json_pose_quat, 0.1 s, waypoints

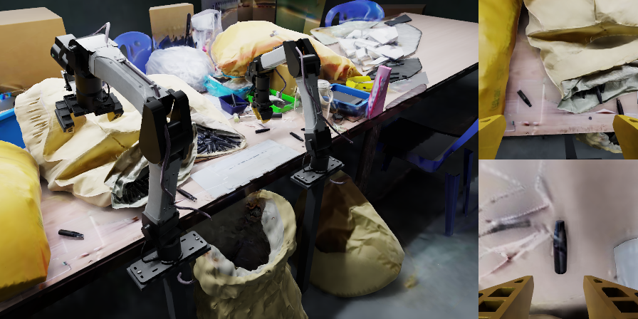R 368 -379 65, -2 1 -100, -95 32 2, 41. L 273 346 321, 49 -2 -87, -4 -100 0, 94. Camera -607 595 736, 64 -55 -54, -65 -76 0
{"right": {"position": [0.368, -0.379, 0.065], "rotation": [0.007, 0.584, -0.812, -0.010], "gripper": 0.041}, "left": {"position": [0.273, 0.346, 0.321], "rotation": [0.006, 0.968, -0.019, 0.252], "gripper": 0.094}}

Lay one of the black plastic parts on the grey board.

{"right": {"position": [0.365, -0.378, 0.060], "rotation": [0.005, 0.586, -0.811, -0.011]}}
